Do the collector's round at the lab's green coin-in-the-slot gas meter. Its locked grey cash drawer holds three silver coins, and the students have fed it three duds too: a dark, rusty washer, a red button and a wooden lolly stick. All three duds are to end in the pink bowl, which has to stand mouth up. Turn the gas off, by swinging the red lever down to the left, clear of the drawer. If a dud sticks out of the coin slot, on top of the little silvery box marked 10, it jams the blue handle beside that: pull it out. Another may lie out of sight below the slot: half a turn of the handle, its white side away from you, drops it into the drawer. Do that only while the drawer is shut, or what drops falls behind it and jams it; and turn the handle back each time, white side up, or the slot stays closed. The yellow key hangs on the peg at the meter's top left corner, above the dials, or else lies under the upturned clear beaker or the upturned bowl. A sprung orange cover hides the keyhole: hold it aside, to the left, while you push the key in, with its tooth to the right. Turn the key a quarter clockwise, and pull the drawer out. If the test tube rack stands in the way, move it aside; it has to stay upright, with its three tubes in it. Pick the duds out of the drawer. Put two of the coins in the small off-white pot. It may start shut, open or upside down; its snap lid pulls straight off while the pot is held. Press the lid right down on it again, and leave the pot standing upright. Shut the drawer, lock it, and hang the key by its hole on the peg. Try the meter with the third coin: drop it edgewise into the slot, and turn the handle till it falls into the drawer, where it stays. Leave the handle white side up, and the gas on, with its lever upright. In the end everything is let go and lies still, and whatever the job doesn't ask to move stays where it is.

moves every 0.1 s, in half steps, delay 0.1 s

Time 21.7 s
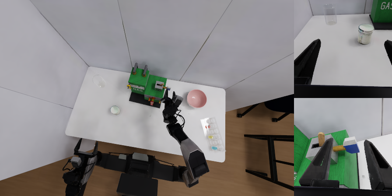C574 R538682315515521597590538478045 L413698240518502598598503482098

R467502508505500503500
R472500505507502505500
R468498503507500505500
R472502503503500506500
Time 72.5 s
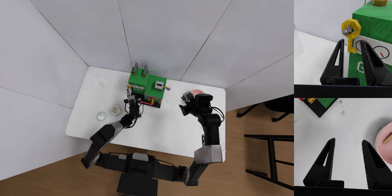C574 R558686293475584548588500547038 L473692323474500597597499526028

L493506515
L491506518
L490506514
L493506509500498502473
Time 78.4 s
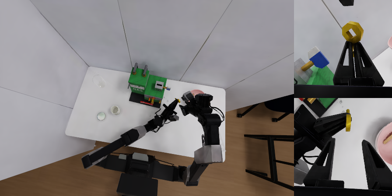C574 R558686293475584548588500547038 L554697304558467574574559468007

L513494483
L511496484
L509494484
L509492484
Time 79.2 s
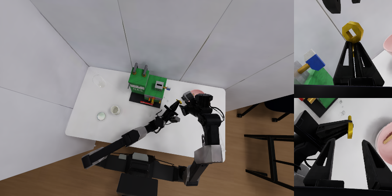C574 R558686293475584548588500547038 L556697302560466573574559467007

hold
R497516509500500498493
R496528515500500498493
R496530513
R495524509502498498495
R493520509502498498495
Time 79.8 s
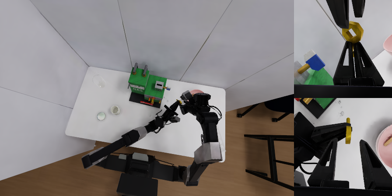C574 R558690296475584548588499547031 L556697302560466573574559467007

R495516507
R495510507
R497512507
R495512507
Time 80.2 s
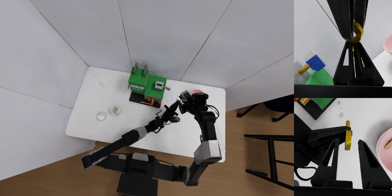C574 R557693297475584548588499548027 L556697302560466573574559467007

R495514507
R495514507
R497510505500500498473
R498506502500500500473
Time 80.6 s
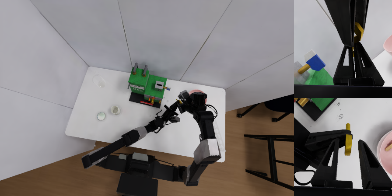C574 R556695298475584548588498548021 L556697302560466573574559468007

R498502500500500500486
R500500502500500500494
R500500502502500500494
R500500502502500500494
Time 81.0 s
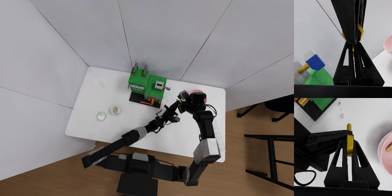C574 R556696298475584548587498549007 L556697302560466573574559468007

hold
hold
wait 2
L502500500500502500520
L502500500500500500520
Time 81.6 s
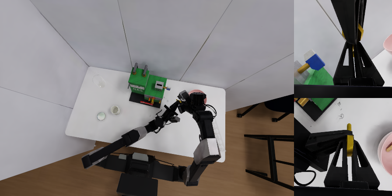C574 R556696298475584548587498549007 L556697302560466573573560467009

L500500500500500500516
hold
L500504500
hold
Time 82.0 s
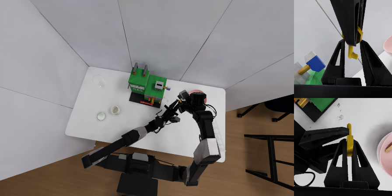C574 R556696299475584549587498548007 L556696302560465572574559467026

hold
L490508488
L482514479
L481512475
L489504484
L490502490
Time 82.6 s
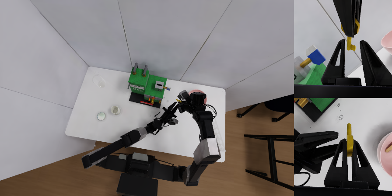C574 R556696299475584549587498548007 L553699298560466572573559467026

L490504490
L490504488
L492504487
L490502488
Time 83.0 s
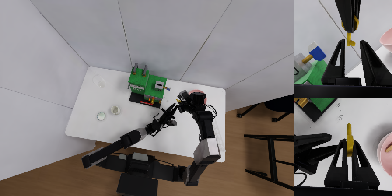C574 R556696299475584549587498548007 L552700296560466572573559467026

L490502490
L492502491
L495500495
hold
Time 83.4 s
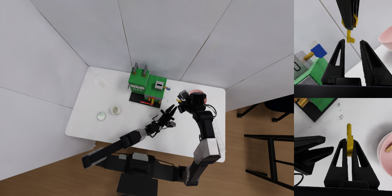C574 R556696299475584549587498548007 L550700294560466572573559467026

hold
hold
R493496493506496487494 L475480506488496500500
R487492486514490475494 L453464512475494498500
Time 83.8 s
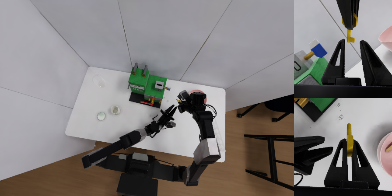C574 R556696299477584549588496548007 L549701294560467573573559466026

R480486487513488483494 L459456511481496497500
R481478483514490487494 L450458507483494497507
R487480486515490481494 L437476509478492500507
R484482480515490479494 L426478509474492502500
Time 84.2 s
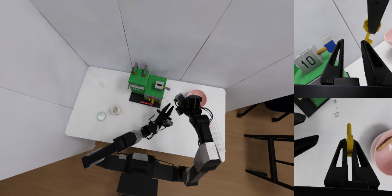C574 R555696296485583554583481552007 L541694295557477579576552460030

R479482483515490481494 L421468503477490498500
R479486483515490481494 L418472498479490497500
R481488485517490479494 L420484496480490499500
R484490489512492488494 L443490500488492500500
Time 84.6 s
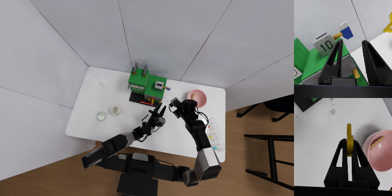C574 R553695294494580560576464555007 L527690294553489584579544456032

R482490491510492488494 L445490497489492498506
R483490495513494483494 L434498491486492498506
R477496494515492479494 L421498489482490499500
R479496496510492486494 L442488494489492498500
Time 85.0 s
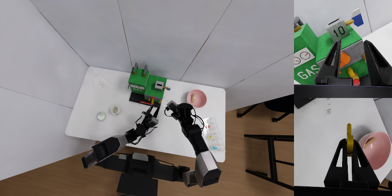C574 R551694292501575566569451554007 L516689292548498588581539456037

R477496496510494488494 L444494491492492499500
R476496500513494483494 L435504489487490498500
R469500497513492480494 L422508485486490498500
R475500498510492488494 L444496491491492497500
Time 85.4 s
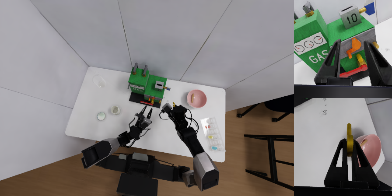C574 R547694292508570571560440552007 L504689290543504590584534458037

R474502500510494488494 L442500496492492499506
R472500503513494482494 L433506497488490502506
R464502502513492480494 L416506496486488502500
R469504499508494488494 L443496498492492499500
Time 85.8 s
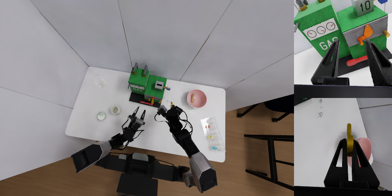C574 R544694292513563577551429549007 L492689288539511592586531460042

R469506497510496488494 L443496510492492501500
R469504495513496482494 L434498519488492502500
R458506491513494480494 L419494524486488502500
R466506494508496486494 L442490516492490499500
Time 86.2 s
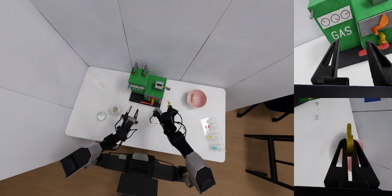C574 R539694292518555582541420544007 L481689289534518592588529462042

R466504490510496488494 L447490519492492501506
R465502486513498483494 L437492525487494504506
R458504479515498481494 L423486534484490503500
R465504486510496486494 L444480526492492499500
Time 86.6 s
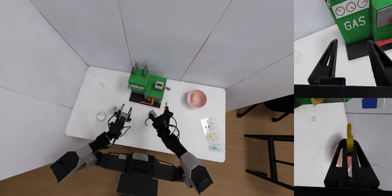C574 R534694290524545586532413537007 L470689293530527592588528463048

R463510488510498486494 L444484516492492499500
R464508490513502483494 L433490510486492500500
R453516488513500482494 L417484510484488499500
R464516492508498486494 L441482510491490497500
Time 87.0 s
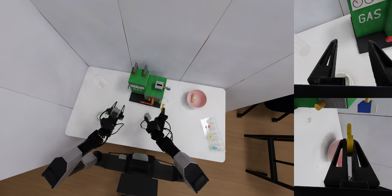C574 R528694288530534589522407528007 L458687295526536590590526464048

R461524499508500486494 L443484502491490497506
R459528507513504483494 L434490491485492496506
R449540509513504482494 L419486488483488497500
R460542505506502487494 L442482494491490495500
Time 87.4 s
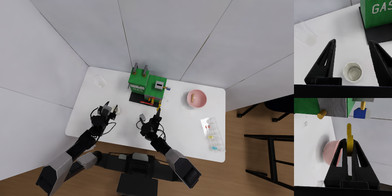C574 R522696288535523591513403519007 L447685294522544587592521466053

R469544507506502489494 L447486487489490496500
R476542514510506486494 L439492474485490494500
R476552516510508486494 L425486466485488493500
R482548511505504491494 L448484479491490493500
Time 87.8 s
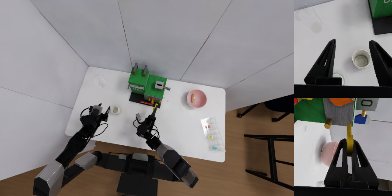C574 R517702290540513591505401512007 L436684290519552583594516469053

R493534517505502495494 L451488472491488493506
R502516526508500497494 L453494463486490492506
R507512529510500498494 L450490458486488492500
R509514527508502497494 L458486467490490492500
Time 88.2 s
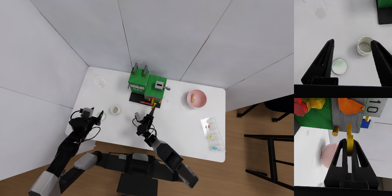C574 R515706293541507591501400507007 L427683284516559579596509474058

R505512517 L472492480495494495500
R501510508 L479494483497492496500
R499502504 L482498481495494497500
R499498504 L484496480495494497500
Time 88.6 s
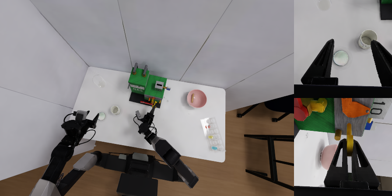C574 R516708296543505590499400505007 L422682279515561577597504478058

R499498504 L485494484495496497500
L487496486497496496500
L486496488497496496500
L487498486497496496500
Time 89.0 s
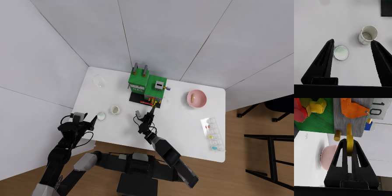C574 R516708296542504590500400505007 L420681276515563576598502480058

L488498488495494497500
L492496491
L495496497
L498498498
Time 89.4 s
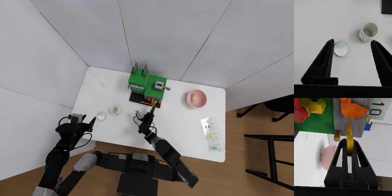C574 R516708296542504591500400505007 L418681274514565575598500481058

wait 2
R500498502
R501496506
R503496508
R504498510
R504500511
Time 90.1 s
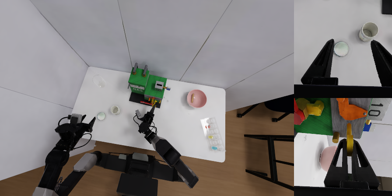C574 R516708297542504591500400504007 L418681274514565575598500482058

R504500511
R504502511
R504502511
R504502511
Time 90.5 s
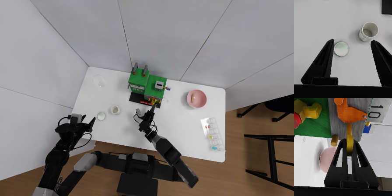C574 R517707299542504591500400504007 L418681274514565575598500482058

R502502512
R500500500
hold
R500500498
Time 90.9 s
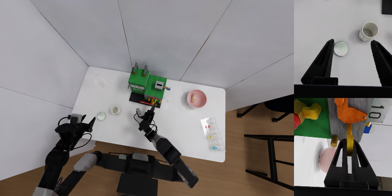C574 R517707300543504590500400505007 L418681274514565575598500482058

hold
R492502501
R486502502
R486500502
R485502505
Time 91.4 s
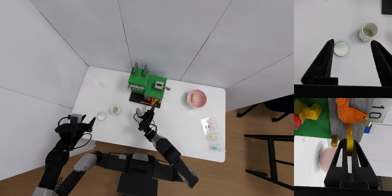C574 R517707300544504590500400505007 L418681274514565575598500482058

R481502505
R479502506
R479502506
R479502506
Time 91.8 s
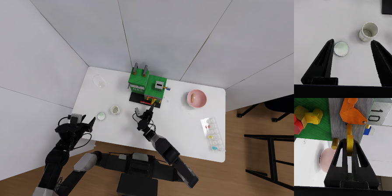C574 R515708300544504590500400505007 L418681274514565575598500482058

R482502503
R484500503
R484500503
R484500501500494500494
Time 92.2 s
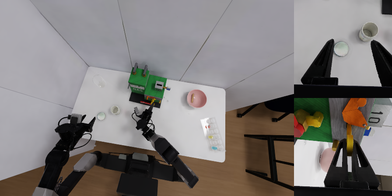C574 R514708301545504589500400505007 L418681274514565575598500482058

R486500500500494502494
R486500502500492502494
R486500502500492500494
R486500500500492500494
R486502502500494500494
R486502502498494500494
R486502500500494500494
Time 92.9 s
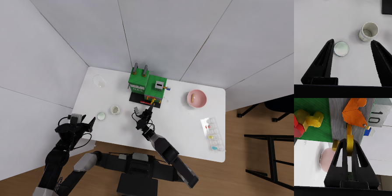C574 R514708301545504589500400505007 L418681274514565575598500482058

R486500502500492500494
R486502502500492500494
R486502500500492500494
R486502500500492500494
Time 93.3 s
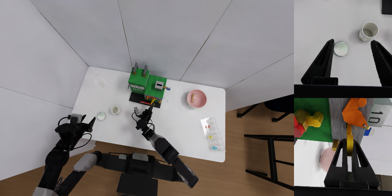C574 R514708301545504589500400505007 L418681274514565575598500482058

R486502502498494500494
R486502502498494500494
R486500500500494500494
R486500500500494500494
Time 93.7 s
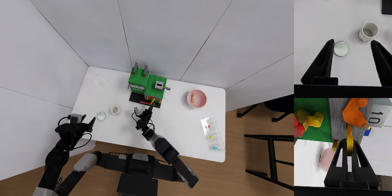C574 R514708301545505589500400505007 L418681274514565575598500482058

R486502500500494500494
R486502500500494502494
R486502498500494502494
R486502498500494500494
R486502498500494500494
R486504498500494500494
R486502498500494500494
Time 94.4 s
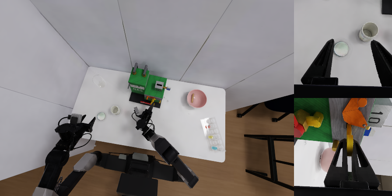C574 R514708301545504589500400505007 L418681274514565575598500482058

R486502498500494500494
R499502496
R504500497
R506498499
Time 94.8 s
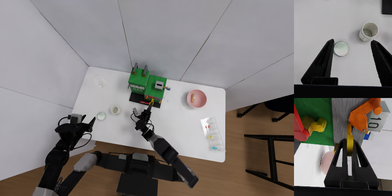C574 R511708301542505591500400505007 L418681274514565575598500482058

R504498499
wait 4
R504496499
R506494499
R506492499
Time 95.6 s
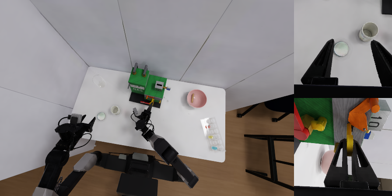C574 R512709301542505591500400505007 L418681274514565575598500482058

R502492500
R502494500
R502496500
R500496502
R500494502
R500496502
R500496502
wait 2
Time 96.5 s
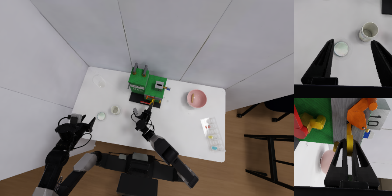C574 R512708300542505591500400505007 L418681274514565575598500482058

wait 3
R500502502
R501502506
R502502510
R502504514
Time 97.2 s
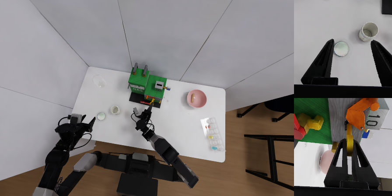C574 R512707301543504590500400505007 L418681274514565575598500482058

R505504515
R505502517
R504502511
R504502511
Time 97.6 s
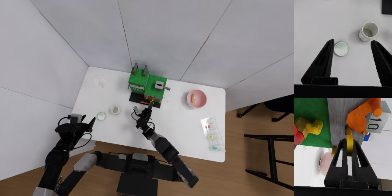C574 R513708303542505590500400505007 L418681274514565575598500482058

R504500513
R504500511
R504500511
R504500513
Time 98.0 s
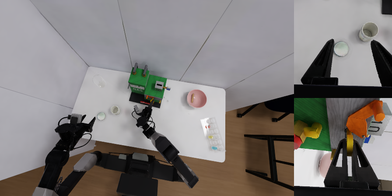C574 R513708305542505591500400505007 L418681274514565575598500482058

R504500511
R504500510
R500500500
hold
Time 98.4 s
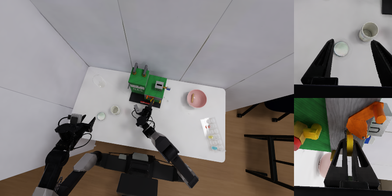C574 R513708306543505590500400506007 L418681274514565575598500482058

hold
hold
hold
R500502500503500516493
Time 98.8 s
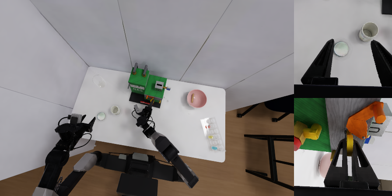C574 R513708306543505590500400505007 L418681274514565575598500482058

R500502498508500533493
R500500498508500537494
R500500498508500537494
R500500498508500537494
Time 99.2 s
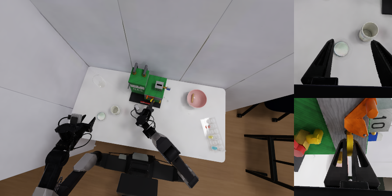C574 R513708306541509591523403499007 L418681274514565575598500482058

R500500498508500537494
R500500498508500537494
R500500498507500539494
R500500498507500539494
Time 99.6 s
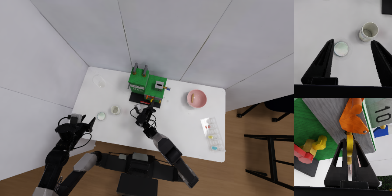C574 R513709306538514592549413493007 L418681274514565575598500482058

R500500498508500537494
R500502498508500537494
R500500498509500539494
R500500498508500537494
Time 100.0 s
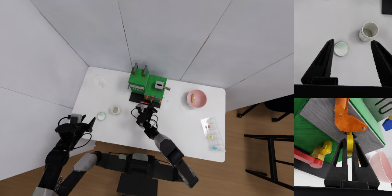C574 R513709306533518593572432488007 L418681274514565575598500482058

R500500498508500537494
R500500498509500539494
R500500498509500539494
R500500498511500539494
